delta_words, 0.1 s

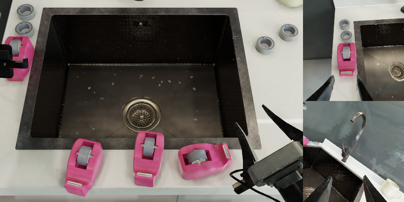R 170 520 272, -49 -18 85, 79 -51 34, 51. L -295 565 441, 4 65 75, 100 1 -7, 35. Camera 686, 1 86 51, 100 -1 0

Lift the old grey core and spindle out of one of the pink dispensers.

R left 47 up 20 near 6 tipaway 13 ccw 8 tipright 14 close 1 L left 5 down 4 away 57 tipnear 16 ccw 2 close 1
